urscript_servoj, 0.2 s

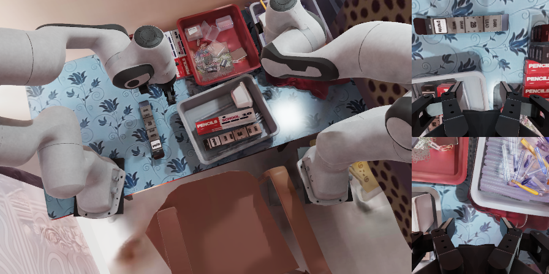R joints 19 -22 12 -158 -7 134 -31, 330 -249 194, 6 -17 -98, 35 -92 18, 66. L joints -79 -27 33 -162 20 139 148, 233 126 187, 2 -5 -100, 98 21 0, 54. Camera -262 28 1201, 31 -1 -95, -6 -100 -1
servoj([0.3307, -0.3921, 0.2112, -2.7566, -0.1265, 2.3379, -0.5349]) # right
rq_move(57) # right
servoj([-1.3736, -0.4785, 0.5704, -2.8227, 0.3562, 2.4292, 2.5868]) # left
rq_move(94) # left

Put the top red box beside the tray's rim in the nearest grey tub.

halt
